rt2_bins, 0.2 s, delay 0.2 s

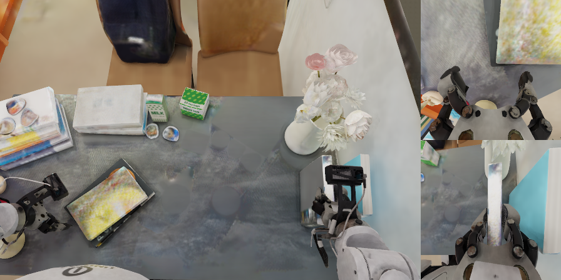R 293 -445 191, 70 -3 -71, -5 -100 -1, 28. L 264 304 39, 27 -18 -95, -75 -65 -9, 113. Camera 161 -176 871, 37 2 -93, 1 -100 -2

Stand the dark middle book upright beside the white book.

0 128 128 129 128 128 128 255 128 128 128 128 128 128 16
